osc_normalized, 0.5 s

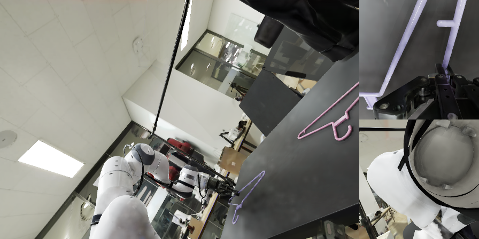R 530 337 47, -2 -40 -92, 100 1 -3, 7. Camera -58 -566 339, 68 71 18, 46 -22 -86

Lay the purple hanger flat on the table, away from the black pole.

[0.003, 0.000, -0.083, 0.000, 0.000, 0.000, 1.00]
